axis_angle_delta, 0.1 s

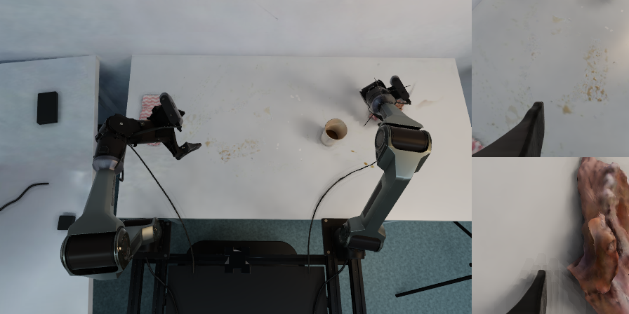R 439 -452 20, 18 -49 -85, -93 -38 2, 100. L 266 176 208, 33 -63 -70, -87 -49 2, 99. Camera -40 44 964, 30 0 -96, 3 -100 1

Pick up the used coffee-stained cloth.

right position: -0.3 0.0 -0.3; rotation: 0.95 0.08 -0.29 0.3
left position: 0.0 0.0 0.0; rotation: -0.67 0.62 0.40 0.1; gripper: 10.0
